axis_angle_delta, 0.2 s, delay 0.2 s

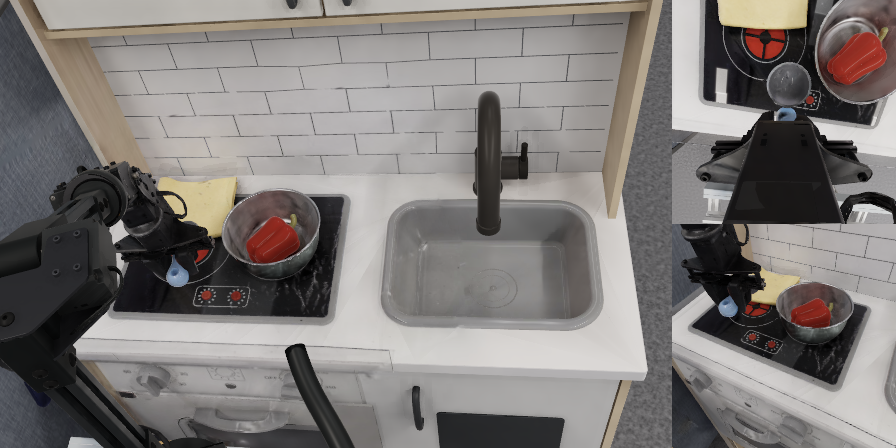R 254 81 156, 16 -2 -99, 20 -98 6, 22. Camera -195 -258 794, 61 20 -76, 15 -98 -15

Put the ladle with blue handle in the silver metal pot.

position: 3.2 -3.5 0.9; rotation: -0.25 0.52 0.82 16.6; gripper: 0.3
